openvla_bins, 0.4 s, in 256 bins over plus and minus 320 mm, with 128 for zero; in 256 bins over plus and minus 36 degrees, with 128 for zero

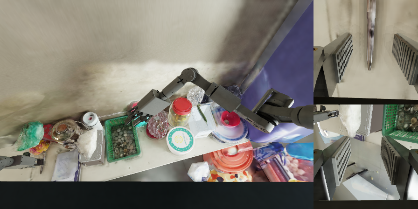R -114 79 665, -69 56 47, 68 26 69, 34. L -678 344 855, -5 43 90, 98 -16 13, 45. Base. Head 0 54. Camera 943, 1 -58 -81

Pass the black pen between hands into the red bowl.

128 128 128 128 128 128 113 128 132 140 95 136 124 145 128 128 128 128 128
